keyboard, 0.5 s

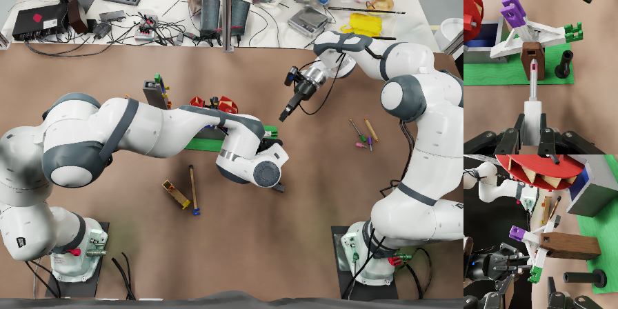R 222 925 630, -63 26 -73, 6 95 29, 42. L 118 965 448, 5 87 50, 99 0 -10, 22. Camera 1092, 2 90 45, 100 -2 0

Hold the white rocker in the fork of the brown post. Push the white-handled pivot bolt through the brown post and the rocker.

R> d3 f1 s9 i17 q1 j10 z12 L> x22
